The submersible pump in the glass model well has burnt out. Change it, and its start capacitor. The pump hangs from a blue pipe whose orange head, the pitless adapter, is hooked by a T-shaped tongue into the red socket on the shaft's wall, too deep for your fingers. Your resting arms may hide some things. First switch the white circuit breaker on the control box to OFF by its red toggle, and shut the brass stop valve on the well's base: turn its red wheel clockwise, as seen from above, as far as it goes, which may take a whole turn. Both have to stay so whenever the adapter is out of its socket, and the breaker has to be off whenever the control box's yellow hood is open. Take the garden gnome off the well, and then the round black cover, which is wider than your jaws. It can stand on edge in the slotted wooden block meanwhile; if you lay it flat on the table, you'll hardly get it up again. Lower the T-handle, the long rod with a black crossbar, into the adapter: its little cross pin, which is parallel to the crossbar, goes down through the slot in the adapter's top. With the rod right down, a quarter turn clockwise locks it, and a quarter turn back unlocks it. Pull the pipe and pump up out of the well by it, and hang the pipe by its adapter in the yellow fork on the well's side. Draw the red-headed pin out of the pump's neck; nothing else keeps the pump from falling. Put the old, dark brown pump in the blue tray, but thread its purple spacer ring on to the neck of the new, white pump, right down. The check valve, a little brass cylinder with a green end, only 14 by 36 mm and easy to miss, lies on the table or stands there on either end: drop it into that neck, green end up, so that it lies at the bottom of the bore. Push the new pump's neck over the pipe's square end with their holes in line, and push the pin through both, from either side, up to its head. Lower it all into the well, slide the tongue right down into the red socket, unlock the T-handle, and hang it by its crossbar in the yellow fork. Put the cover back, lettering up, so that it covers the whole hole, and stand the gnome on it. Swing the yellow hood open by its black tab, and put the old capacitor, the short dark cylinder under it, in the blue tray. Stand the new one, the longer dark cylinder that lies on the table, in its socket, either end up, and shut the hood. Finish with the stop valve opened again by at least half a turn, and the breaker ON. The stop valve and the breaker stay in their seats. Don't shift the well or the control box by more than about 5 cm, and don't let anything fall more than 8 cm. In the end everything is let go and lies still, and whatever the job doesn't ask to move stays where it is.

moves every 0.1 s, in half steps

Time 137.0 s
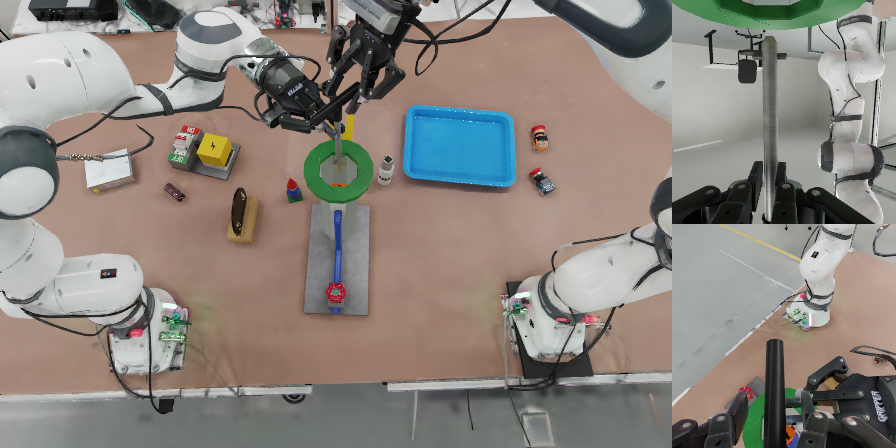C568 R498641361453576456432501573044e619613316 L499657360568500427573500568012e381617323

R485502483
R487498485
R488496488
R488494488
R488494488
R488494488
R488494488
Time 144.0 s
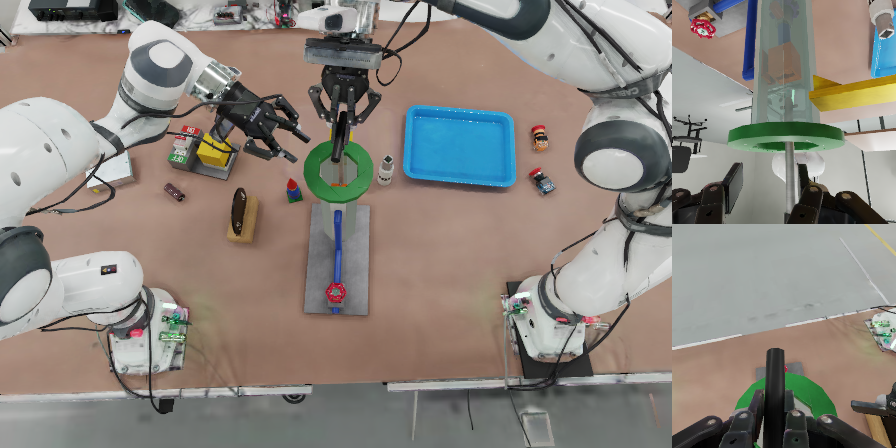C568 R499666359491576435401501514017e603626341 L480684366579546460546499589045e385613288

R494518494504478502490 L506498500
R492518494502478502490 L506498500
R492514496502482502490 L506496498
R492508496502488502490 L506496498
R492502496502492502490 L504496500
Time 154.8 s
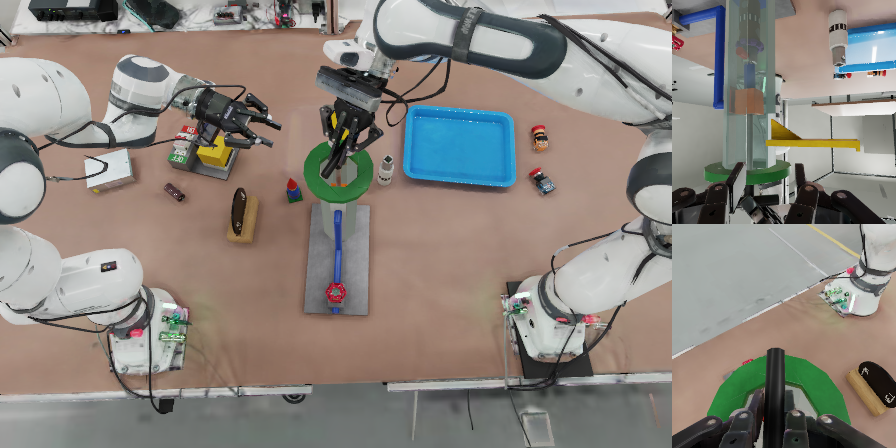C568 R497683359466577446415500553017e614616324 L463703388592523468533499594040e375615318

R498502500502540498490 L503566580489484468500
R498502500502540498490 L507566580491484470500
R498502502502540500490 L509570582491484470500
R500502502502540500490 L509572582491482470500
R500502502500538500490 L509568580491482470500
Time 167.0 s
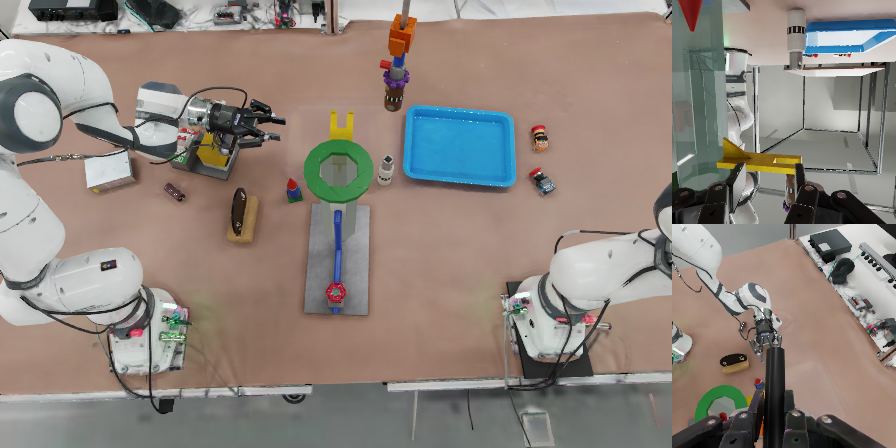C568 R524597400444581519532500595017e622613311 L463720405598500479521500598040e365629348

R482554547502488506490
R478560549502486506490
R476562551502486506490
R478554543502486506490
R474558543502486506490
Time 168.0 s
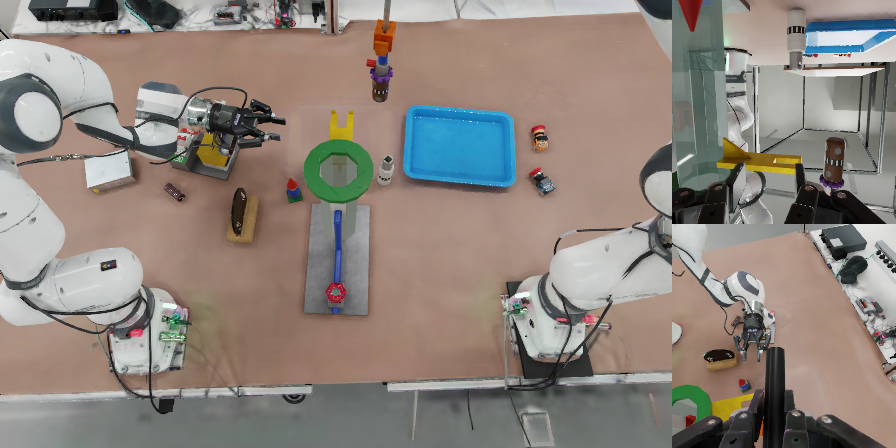C568 R518619421442581512522501598017e621614323 L463720405598500479521500598040e365629348

R432558496502482506490
R426562491504482504490
R438546488504484504490
R436552486504484504490
R434560488506484502490
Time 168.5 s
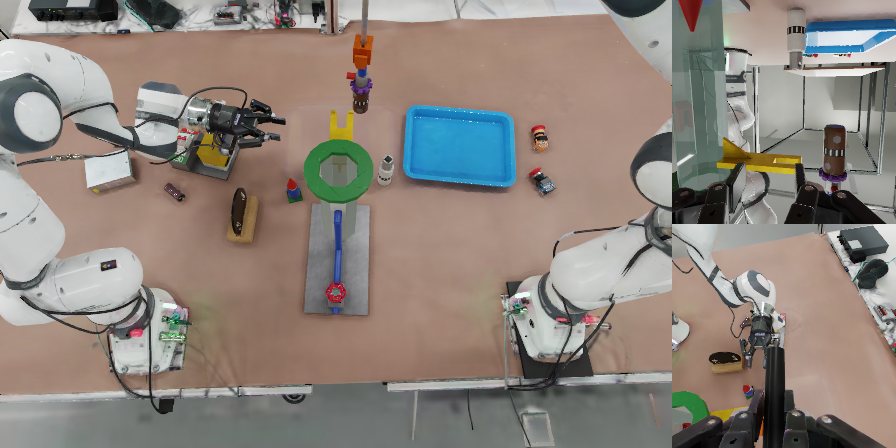C568 R508629421440580507514502599017e619616328 L463720405598500479521500598040e365629348

R446548488506486502490
R449558480506486500490
R455564474506486500490
R465554475508490500490
R473554467508490500490
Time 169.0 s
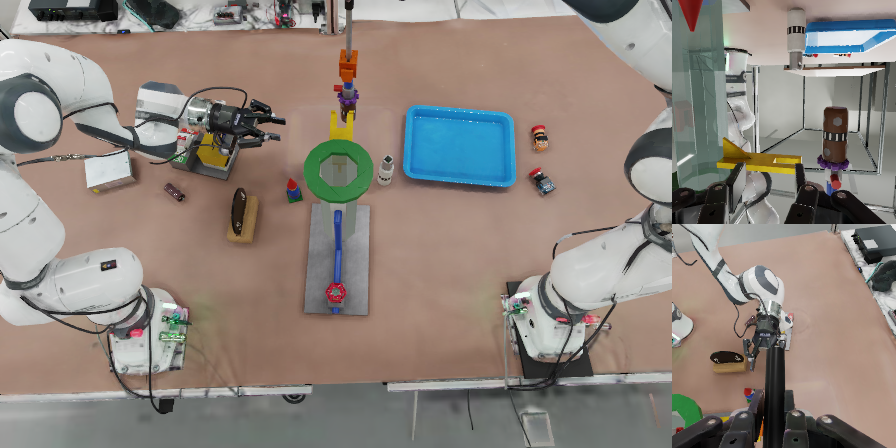C568 R501638420440580503508502600017e618617330 L463720405598500479521500598040e365629348

R481550463506492502490
R485546459506492502490
R491532462506494502490
R495526460506496502490
R498520458506496502490
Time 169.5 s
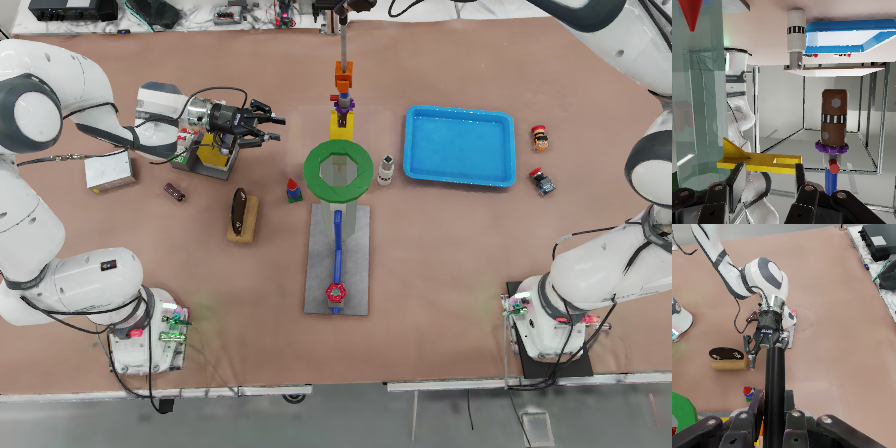C568 R498645419440580502506502600017e617617329 L463720405598500479521500598040e365629348

R500520458504496504490
R500520458504496504490
R499522460504496504490
R501522460506496502490
R501520462506496502490
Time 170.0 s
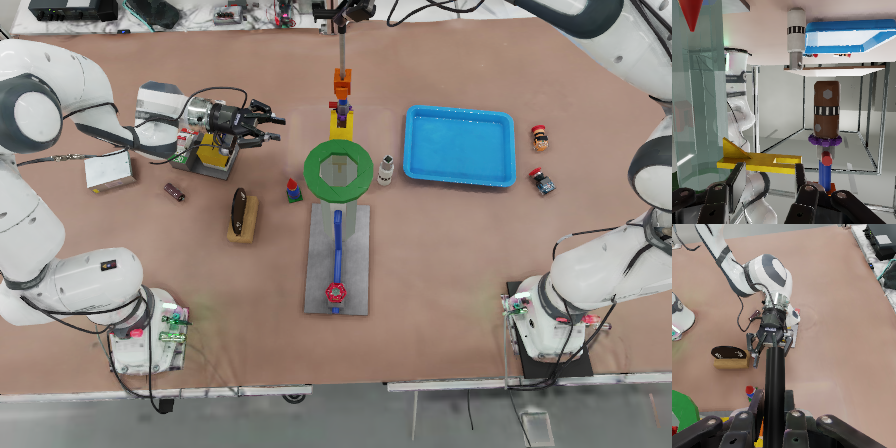C568 R498649417440580502505502600017e618616328 L463720405598500479521500598040e365629348

R501514464506496502490
R501508466504496504490
R501504468504498504490
R503502470504498504490
R503502472506498504490
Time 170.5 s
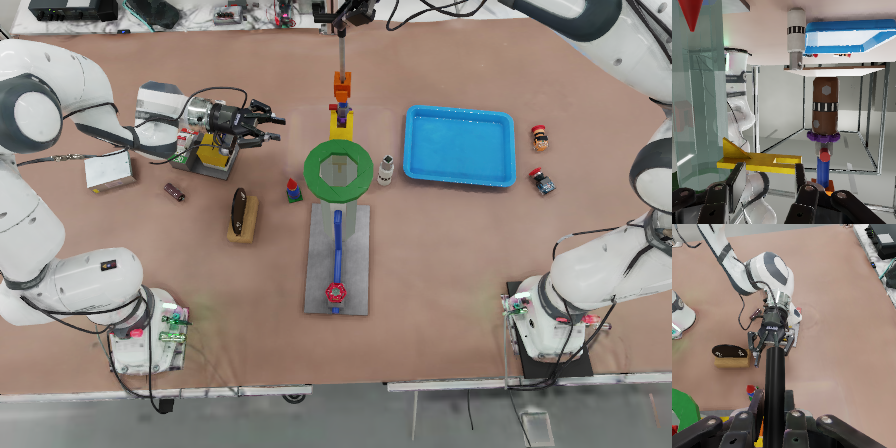C568 R498650416440580501505502600017e618616327 L463720405598500479521500598040e365629348

R503502472506498504490
R503504472506498502490
R503504470504498502490
R503504472
R503504472
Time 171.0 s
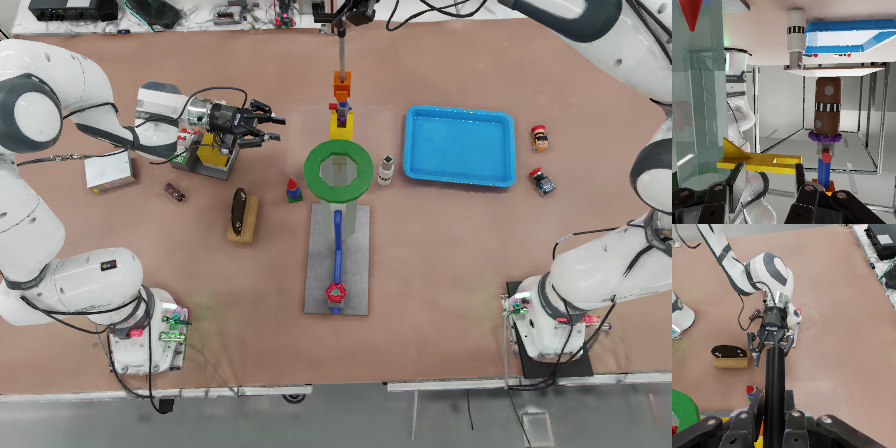C568 R498650416440580502505502600017e618616326 L463720405598500479521500598040e365629348

R503504472
R503504472
R503504472
R505504474
R507508478
R507512486
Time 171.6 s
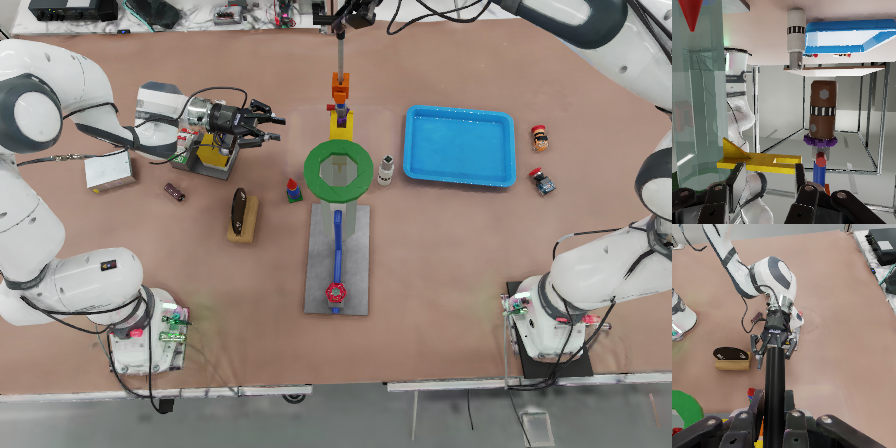C568 R497648413439579503504500600017e618615323 L463720405598500479521500598040e365629348

R506514492
R504514498
R504512500
R504512500
R504510500
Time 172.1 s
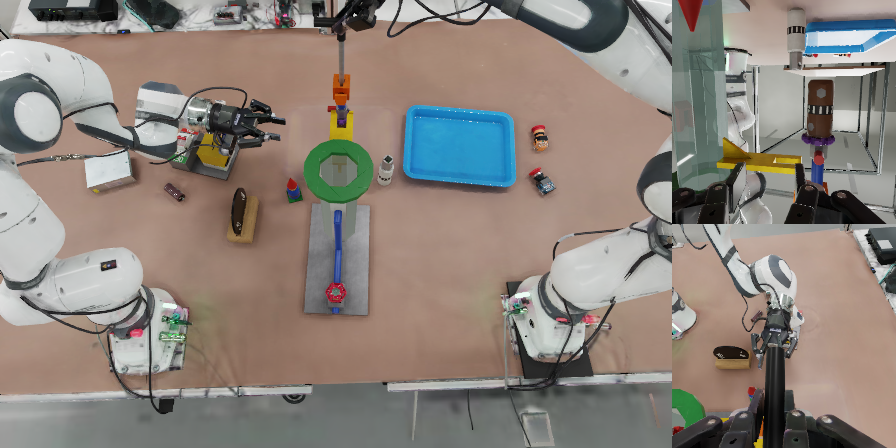C568 R498649412439579503504500600017e619615322 L463720405598500479521500598040e365629348

R504510500
R504510500
R504510500
R504510500
R504510500
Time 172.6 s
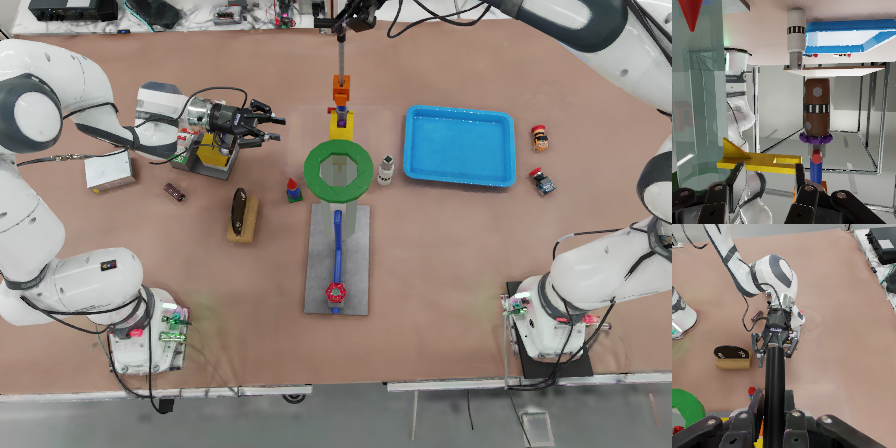C568 R498649412439579502504500600017e619615322 L463720405598500479521500598040e365629348

R504506500
R502504500
hold
hold
hold
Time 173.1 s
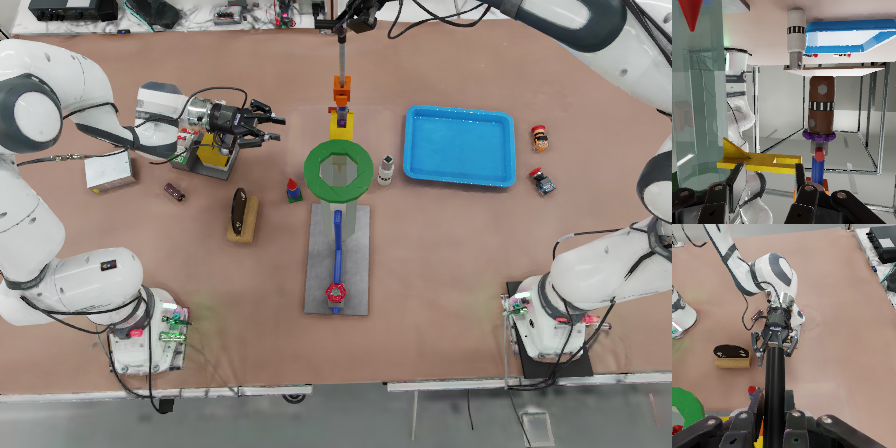C568 R498650412439579502504500600017e619615322 L463720405598500479521500598040e365629348

hold
hold
hold
hold
hold
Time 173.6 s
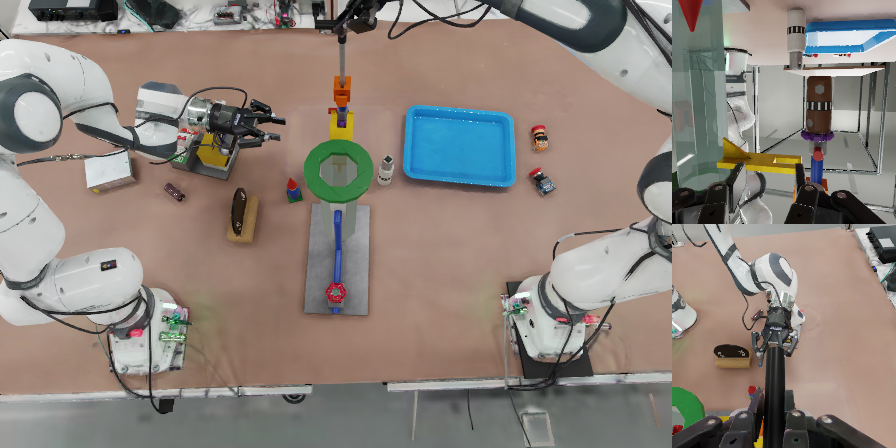C568 R498650412439579502504500600017e619615322 L463720405598500479521500598040e365629348

hold
hold
hold
hold
hold
hold
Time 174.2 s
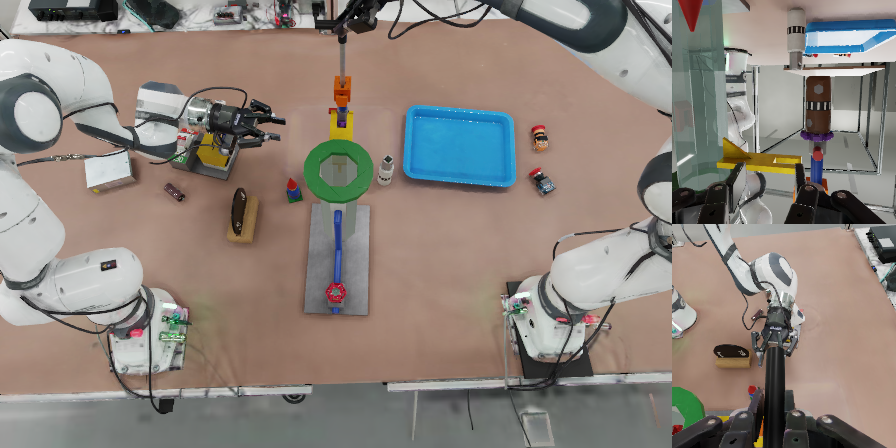C568 R498650412439579502504500600017e619615322 L463720405598500479521500598040e365629348

hold
hold
hold
hold
hold
hold
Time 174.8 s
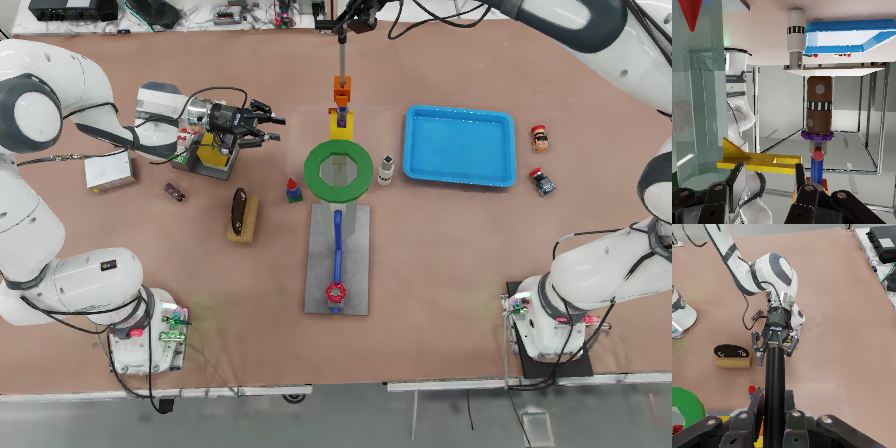C568 R498650412439579502504500600017e619615322 L463720405598500479521500598040e365629348

hold
hold
hold
hold
hold
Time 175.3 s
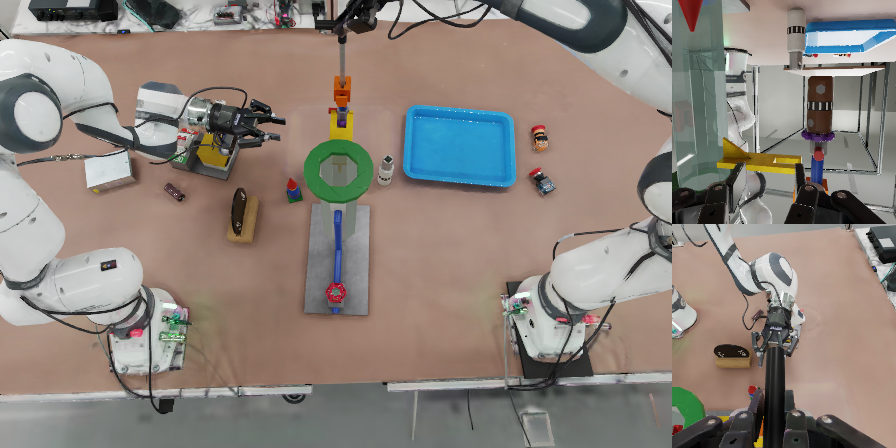C568 R498650412439579502504500600017e619615322 L463720405598500479521500598040e365629348

hold
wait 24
R500500496
R500500492
R501502486
R501502482
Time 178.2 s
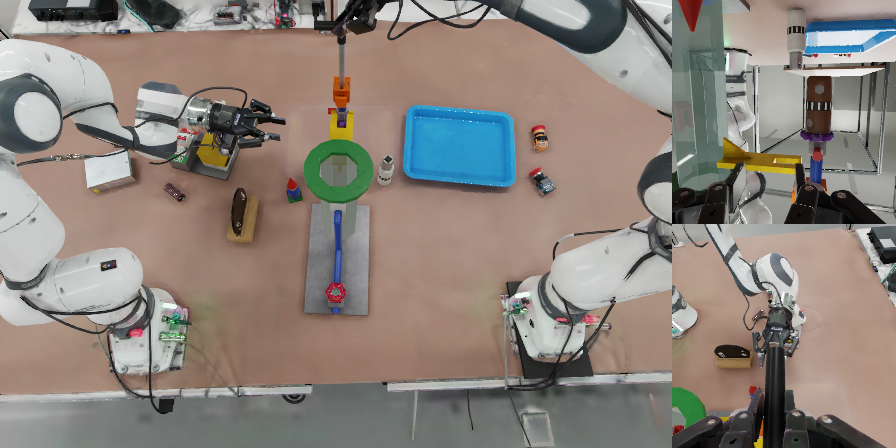C568 R498650412439579502503500600017e619615322 L463720405598500479521500598040e365629347

R503502478
R503502474
R505502472
R505504472
R507504476
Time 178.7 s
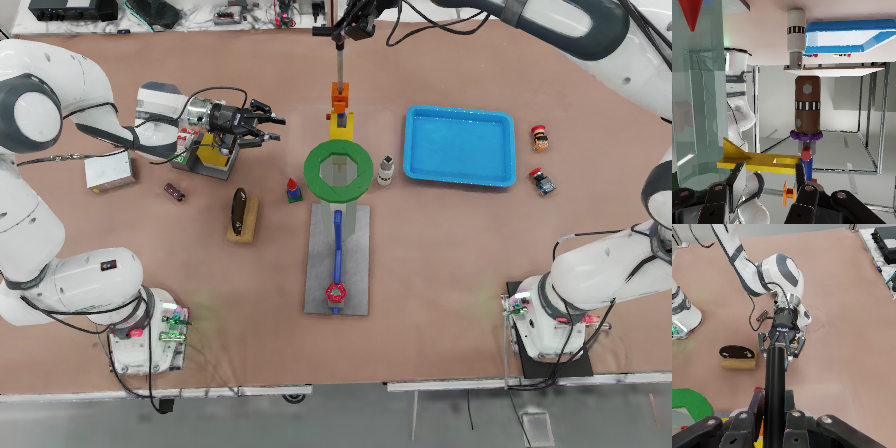C568 R497650408439579502503501600017e619614319 L463720405598500479521500598040e365629347

R507504478
R507504478
R505504478
R505502484
R504502488
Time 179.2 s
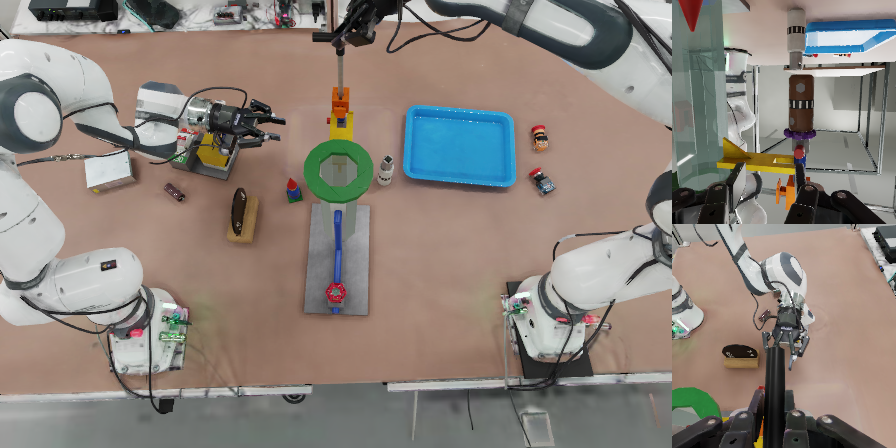C568 R497651405439579502503500600017e619614316 L463720405598500479521500598040e365629347

R504502492
R504502494
R504502496
R504500496
R504500496
R504500496
R504500496
R504500496
R504500496
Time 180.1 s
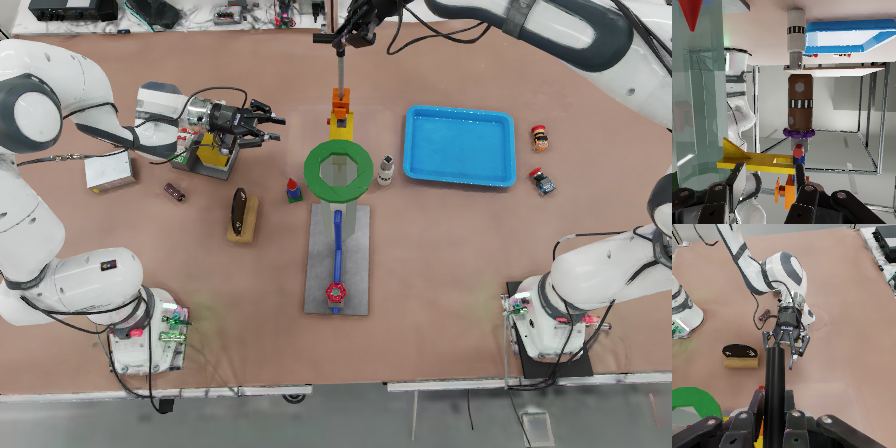C568 R497651404439579502504500600017e620613316 L463720405598500479521500598040e365629347

R504500498
hold
hold
hold
hold
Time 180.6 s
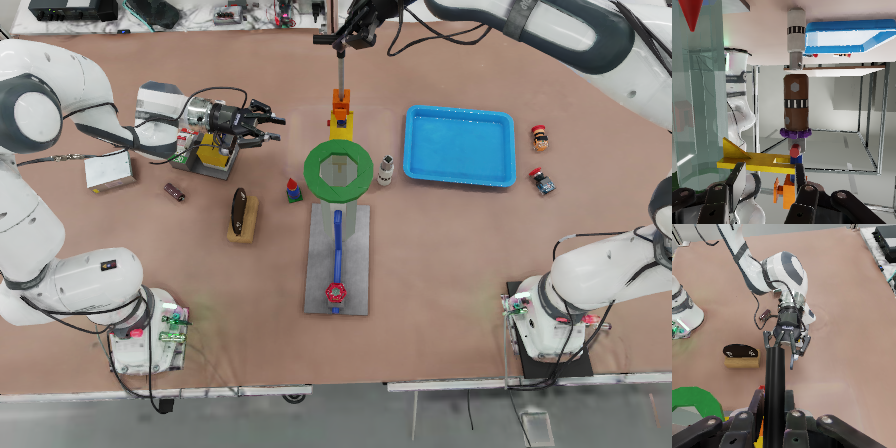C568 R498651404439579502504500600017e620613315 L463720405598500479521500598040e365629347

hold
hold
hold
hold
hold
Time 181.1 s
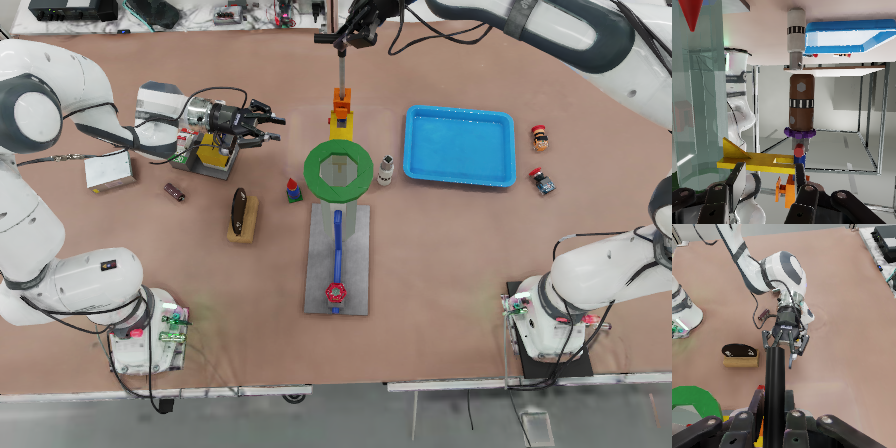C568 R498651404439579503504500600017e620613315 L463720405598500479521500598040e365629347

hold
hold
hold
hold
hold
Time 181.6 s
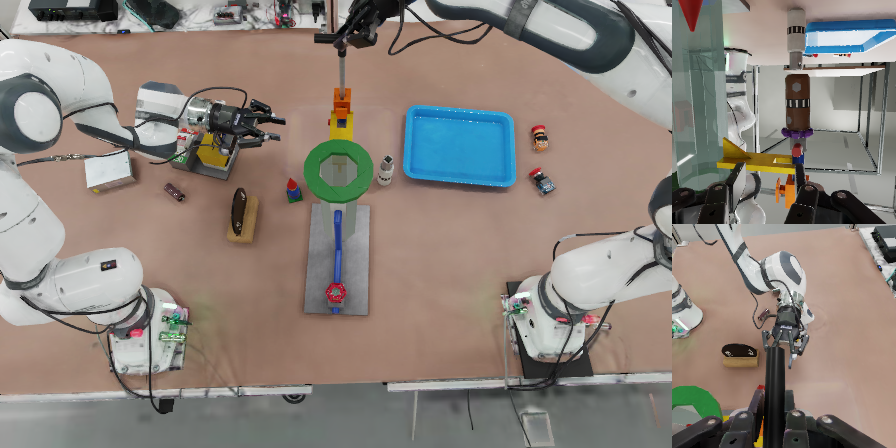C568 R498651404439579503504500600017e620613315 L463720405598500479521500598040e365629347

hold
hold
hold
hold
hold
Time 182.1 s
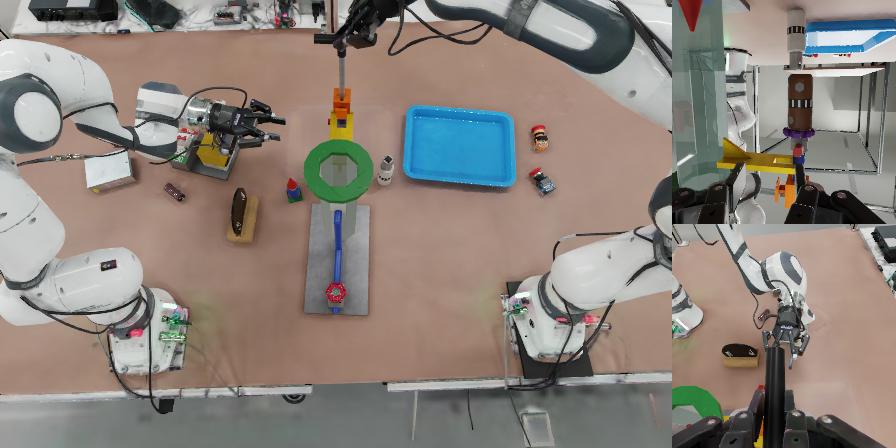C568 R498651404439579502504500600017e620613315 L463720405598500479521500598040e365629347

hold
hold
hold
hold
hold
